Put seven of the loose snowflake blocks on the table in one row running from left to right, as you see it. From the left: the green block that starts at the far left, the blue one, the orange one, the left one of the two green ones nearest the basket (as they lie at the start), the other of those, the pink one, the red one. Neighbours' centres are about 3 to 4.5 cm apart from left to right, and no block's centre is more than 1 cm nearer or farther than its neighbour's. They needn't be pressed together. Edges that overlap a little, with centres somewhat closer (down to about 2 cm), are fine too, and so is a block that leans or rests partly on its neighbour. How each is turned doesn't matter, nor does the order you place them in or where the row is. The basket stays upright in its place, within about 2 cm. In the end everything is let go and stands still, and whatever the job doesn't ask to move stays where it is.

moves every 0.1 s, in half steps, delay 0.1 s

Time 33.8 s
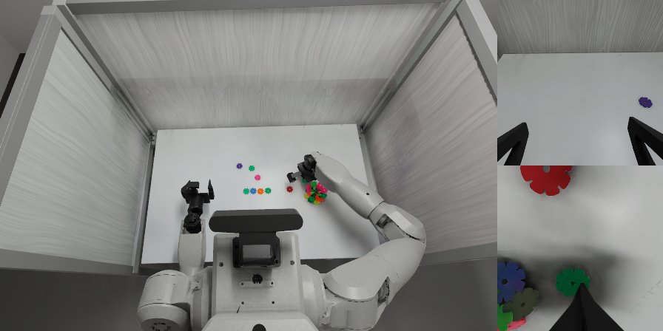C567 R560825372500600499463501593000e623745287 L436787356499534594600498501089e444777197

R502512499
R501512502
R498512501
R497510507
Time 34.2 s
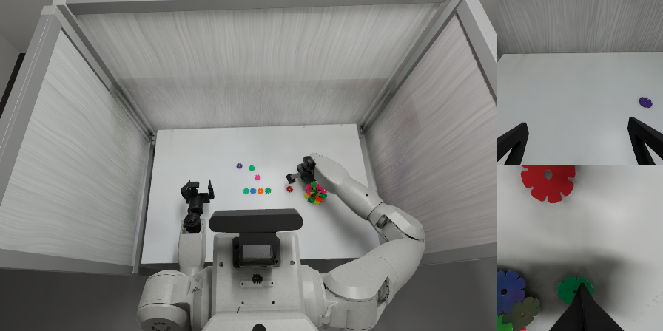C567 R560826371500600500463500593000e622745287 L436787356499534594600498501089e444777197

R497510510
R491510519
R488508524
R486508528
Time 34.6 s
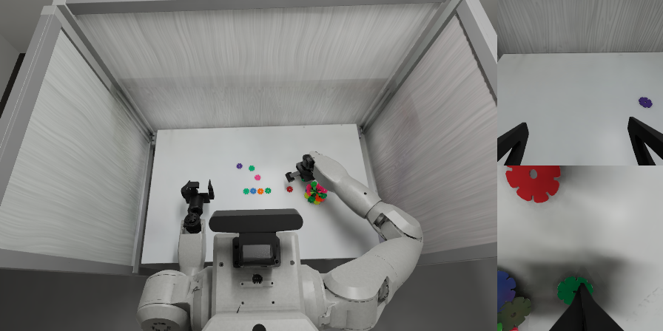C567 R559826374500600500464500593000e621746289 L436787356499534594600498501089e444777197

R484510526
R487510519
R489508513
R495502504
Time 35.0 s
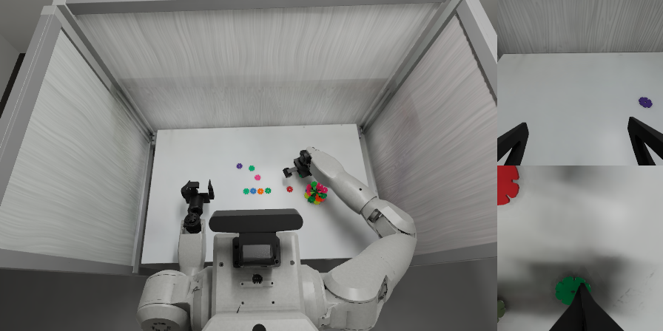C567 R556826379500600500464500593000e617747292 L436787356499534594600498501089e444777197

R499496498
R501486494500500500540
R504476495500500500540
R505478494500500500537
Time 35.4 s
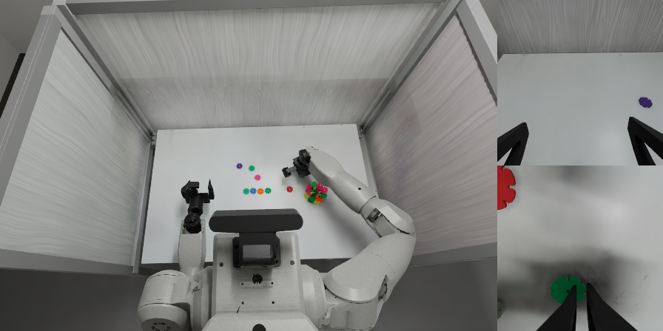C567 R555825379499600500463499593019e617747293 L436787356499534594600498501089e444777197

R512482496500502497516
R511492495500502497505
R506496498
R504504499
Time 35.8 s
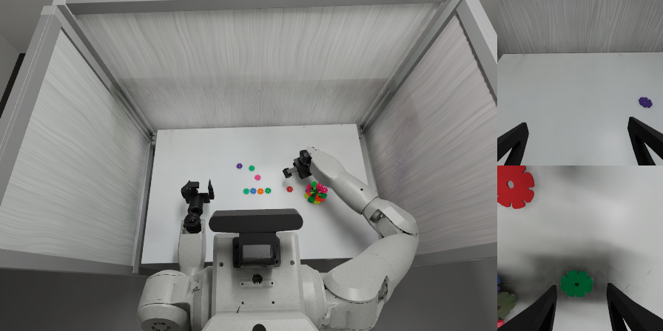C567 R556823378500600500463500593045e618746292 L436787356499534594600498501089e444777197

R504510502
R504508502
R503502500
hold
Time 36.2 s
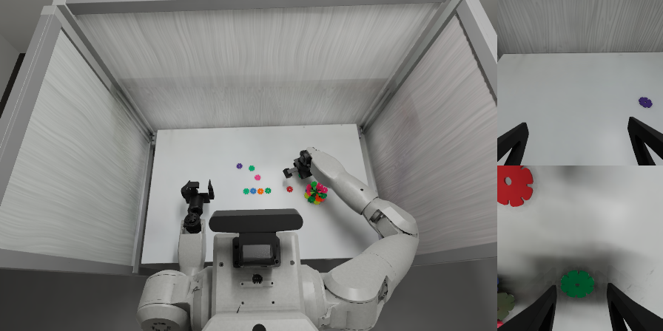C567 R556824378500600500463500593045e618746292 L436787356499534594600498501089e444777197

hold
R503504498
R505510494
R504514492
R503516493
R502514496
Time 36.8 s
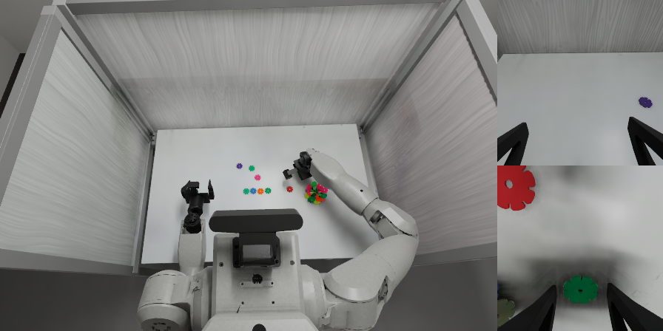C567 R556826376500600500463500593045e618747291 L436787356499534594600498501089e444777197

R503514500
R506514501500500500483
R504516502500500500483
R502514506504500499484
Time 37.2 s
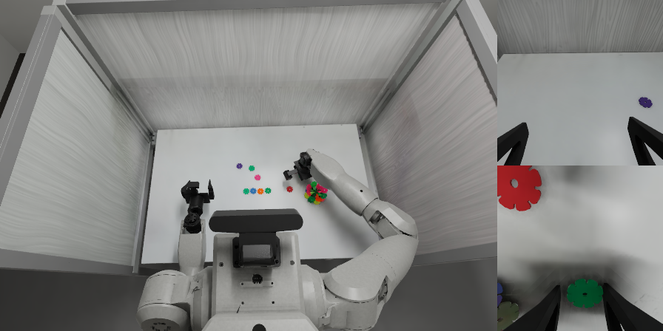C567 R557826375500600498463502593034e618747291 L436787356499534594600498501089e444777197

R500514507506500501492
R500502507506500501492
R500490507506500501492
R500474507
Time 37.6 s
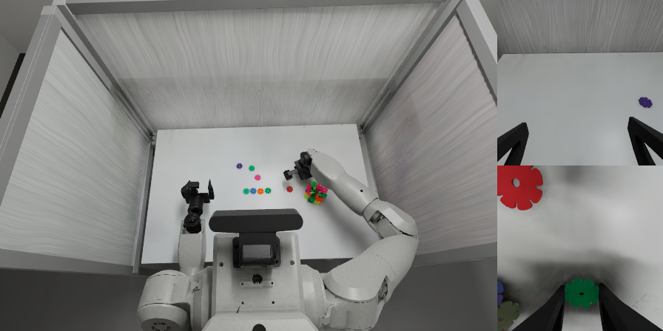C567 R557826376500600498463502593030e618747291 L436787356499534594600498501089e444777197

R502462503
R504472502
R507486507
R505494504
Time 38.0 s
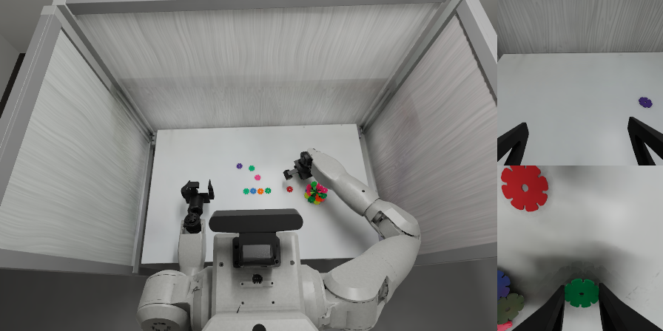C567 R556823375499600500463500593030e620746290 L436787356499534594600498501089e444777197

R504496502
R505496504
R502496503
R502496503
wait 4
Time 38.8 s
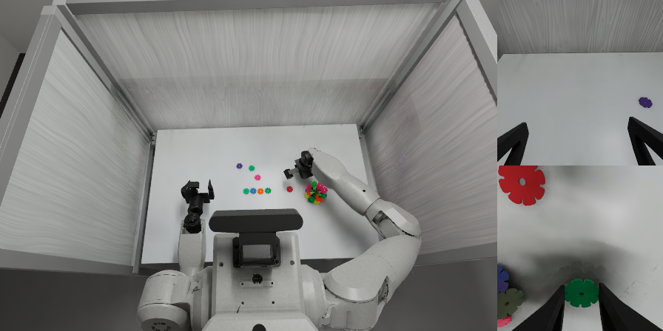C567 R557822376500600500463500593030e620746291 L436787356499534594600498501089e444777197

hold
R483496490500502500490
R464494481
R427488461500504500490
R401488445500506500490
R372494432500504503490
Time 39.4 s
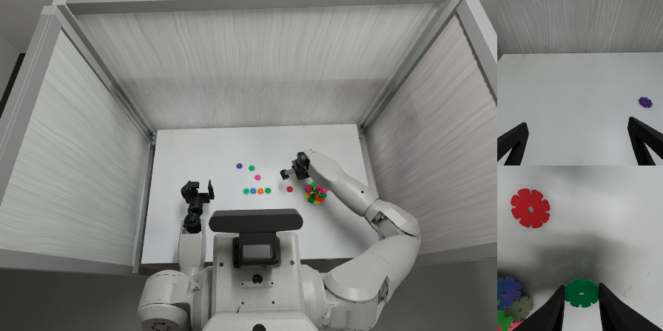C567 R550819372501600501468500595030e619747291 L436787356499534594600498501089e444777197

R367502428500504503490
R387512439
R408518451498502501490
R444522471
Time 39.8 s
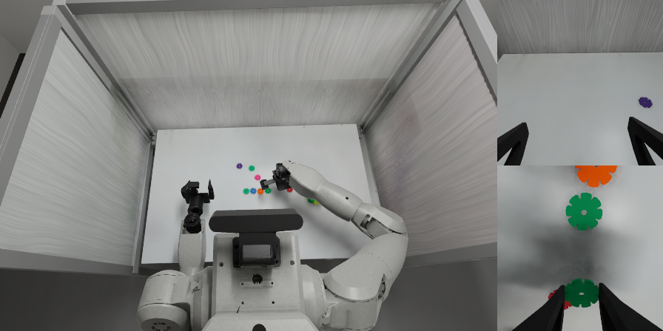C567 R527820360500600501471499596030e611753292 L436787356499534594600498501089e444777197

R468524483
R493524493
R500524500
R500522500
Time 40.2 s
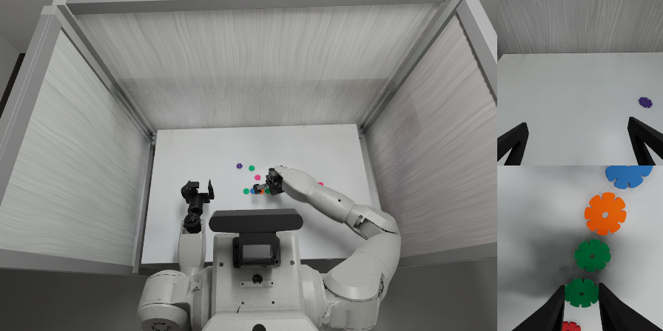C567 R521823356500600500471500596030e607756292 L436787356499534594600498501089e444777197

R499520498
R495512496
R495506496e493510490
R496504498e496510491
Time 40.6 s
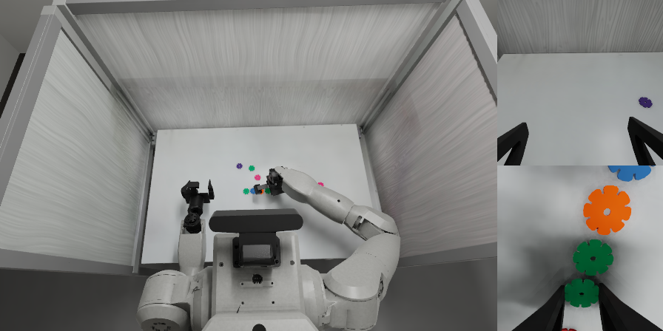C567 R522826357501600500472500596030e607757291 L436787356499534594600498501089e444777197

R495504496
R498504497
R498504497
R499502498
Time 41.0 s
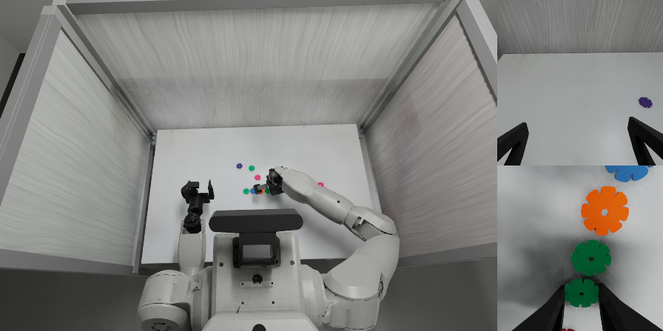C567 R522826357500600500472500596030e606758291 L436787356499534594600498501089e444777197

R499502498
hold
hold
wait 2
R500502500500502500517
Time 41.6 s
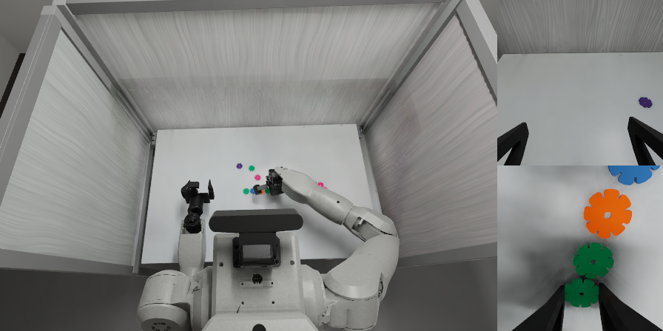C567 R521826356500600500471500596030e606758290 L436787356499534594600498501089e444777197

R500502500500502500517
R497492500500500500517
R498480501500500500507
R481466521
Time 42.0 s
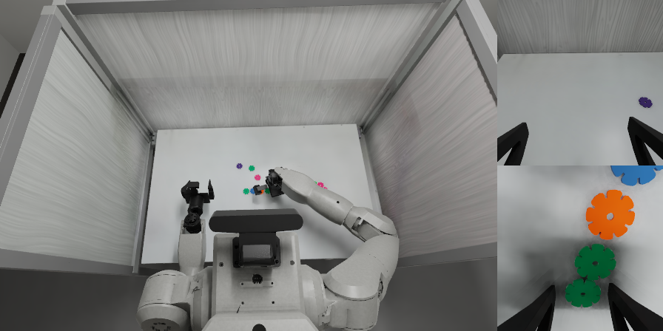C567 R521826356500600499471501596049e605758291 L436787356499534594600498501089e444777197

R461454538
R432456564
R413468575
R417488570
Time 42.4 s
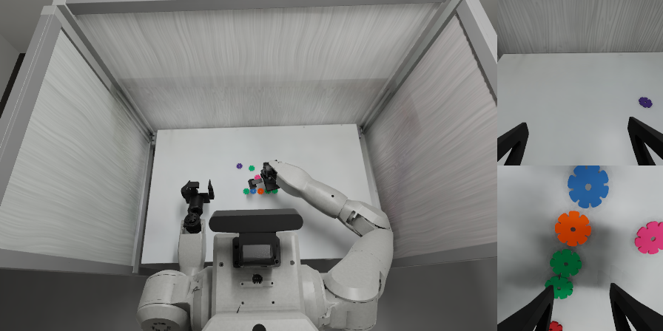C567 R514820363501600499472501596050e599757298 L436787356499534594600498501089e444777197

R423504558
R451512538
R472516520
R496516508
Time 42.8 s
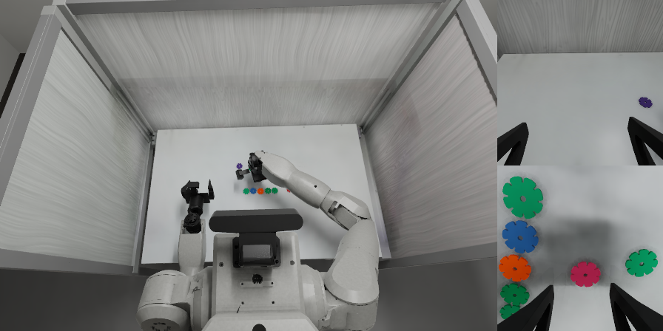C567 R500820373500600500472500596050e585759306 L436787356499534594600498501089e444777197

R502516506
R502514503
R502512499
R499506498
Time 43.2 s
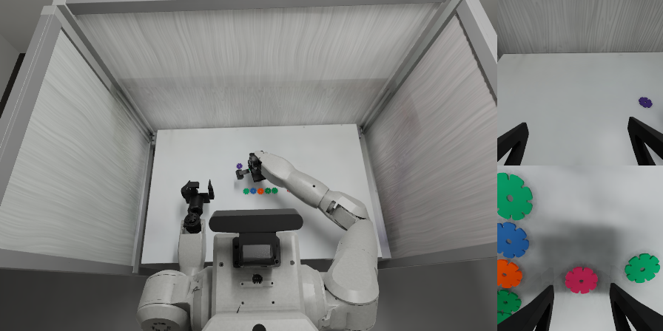C567 R501823374500600500472500596050e584759306 L436787356499534594600498501089e444777197

hold
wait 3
R500506500
R499510498
R500514497
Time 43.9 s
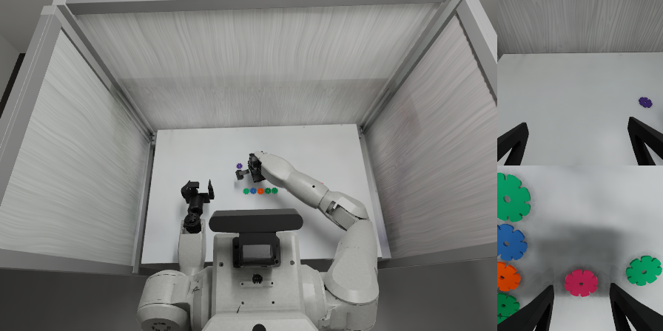C567 R501824374500600500472500596050e584760305 L436787356499534594600498501089e444777197

R499516496
R499516498
R499514498
R499510498500500500478
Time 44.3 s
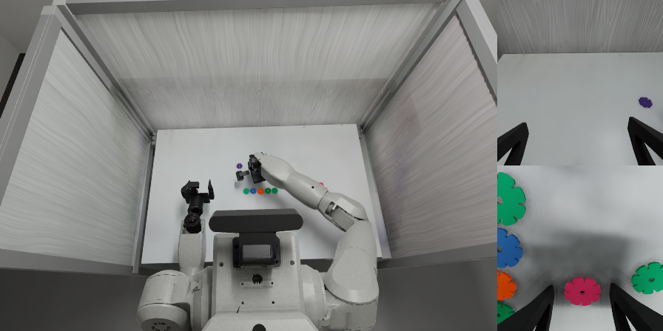C567 R501827374500600500472500596050e583760305 L436787356499534594600498501089e444777197

R499512498500500500478
R500510500503500500482
R498508501503500500492
R498496501503500500492
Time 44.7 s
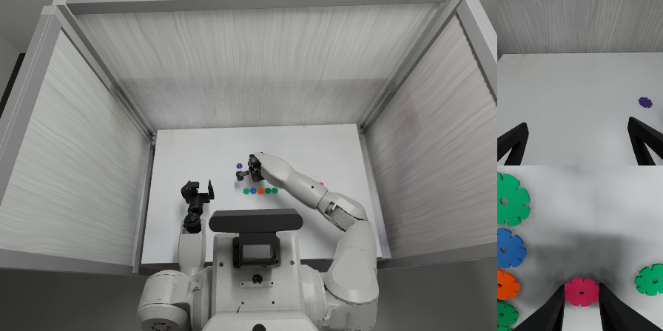C567 R501827373500600498472502596030e583760305 L436787356499534594600498501089e444777197

R500484503503500500492
R501470502
R501458502
R505470506
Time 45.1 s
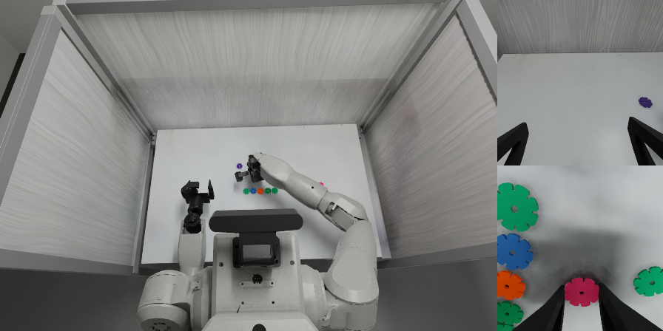C567 R499824372500600499471501596030e583760305 L436787356499534594600498501089e444777197

R507486510
R505496504
R507498503
R506500501
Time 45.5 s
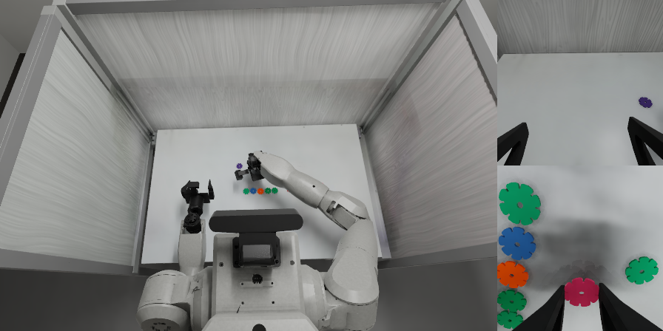C567 R500822373500600500471500596030e584759306 L436787356499534594600498501089e444777197

R503498500
R500498500
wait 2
R514496492
R528494484
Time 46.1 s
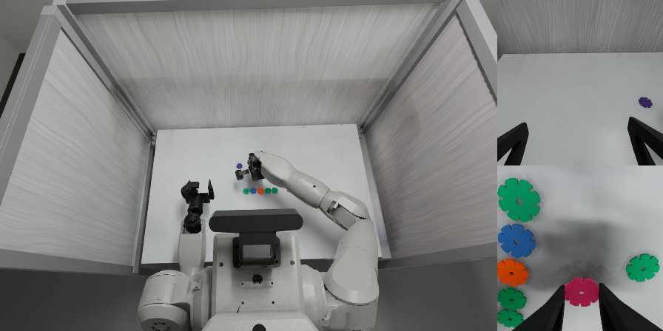C567 R500821373500600500471500596030e586759305 L436787356499534594600498501089e444777197

R564492469
R589494456
R609502446
R612508444
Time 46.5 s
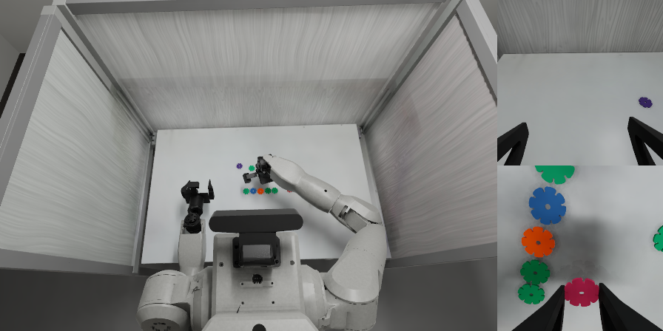C567 R512819367500600501471499596030e597757300 L436787356499534594600498501089e444777197

R595516446
R576522455
R546522472
R520522480
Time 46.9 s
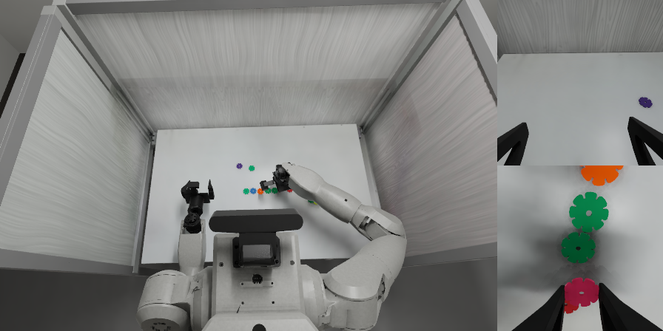C567 R530821359502600500473500596030e611754290 L436787356499534594600498501089e444777197

R501520492
R498520497
R496518498
R495518496
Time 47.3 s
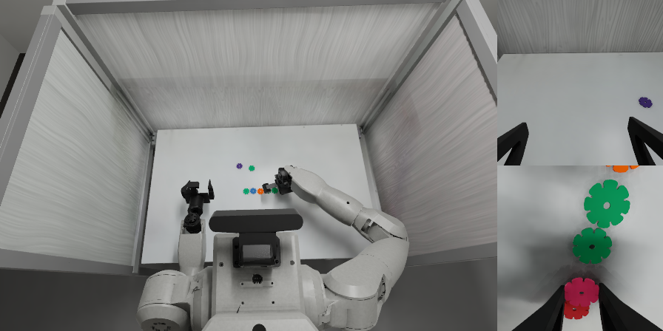C567 R532824357501600501472500596030e613754287 L436787356499534594600498501089e444777197

R493510497
R493504497
R494502499
R494502499
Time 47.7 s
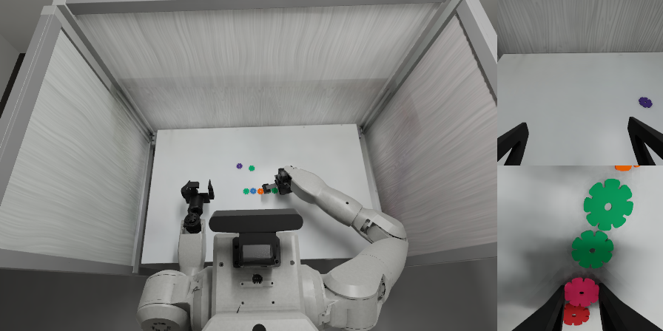C567 R532826357501600500472500596030e612755287 L436787356499534594600498501089e444777197

R496502498
R496502498
R496502498
hold
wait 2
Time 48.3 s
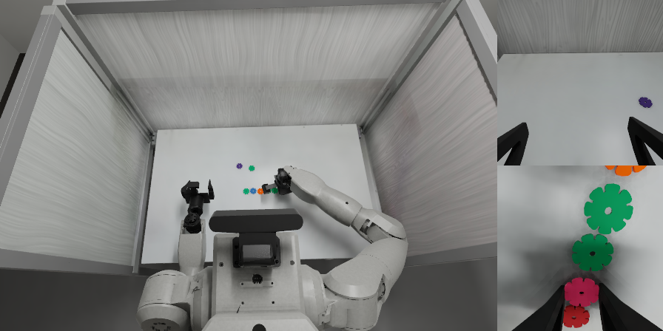C567 R531826357501600500472500596030e612755287 L436787356499534594600498501089e444777197

hold
R500502500500500500516
R500502500500500500516
R500482500500500500512
R500462500
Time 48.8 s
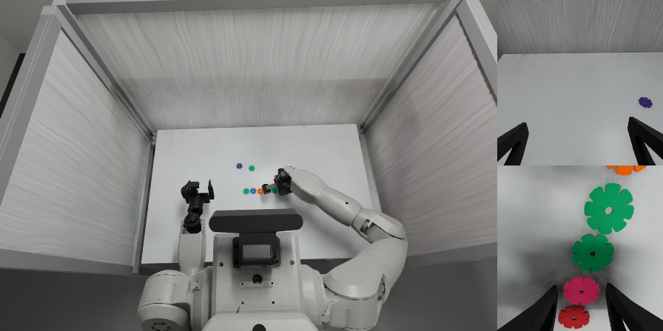C567 R531826357501600500472500596044e612755287 L436787356499534594600498501089e444777197

R503426500502500503500
R509398509507500507500
R517398513511502509500
R520412510515502511500
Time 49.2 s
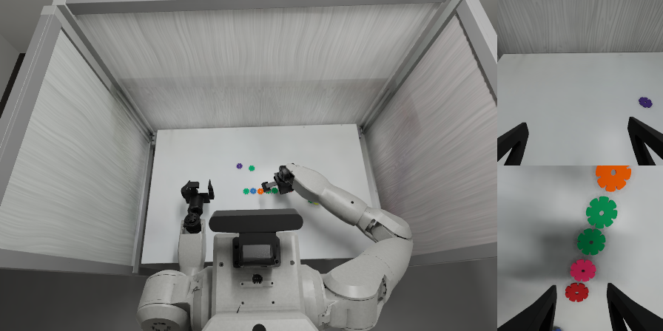C567 R530812357496600502471497596045e616752287 L436787356499534594600498501089e444777197

R517450500513500511500
R517484493510500510500
R512506489505500506500
R509506491
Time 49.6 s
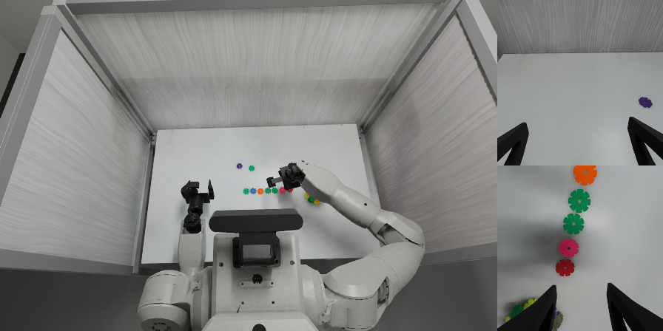C567 R533802359488599511473486595045e623747284 L436787356499534594600498501089e444777197

R502500496
hold
hold
R501496502
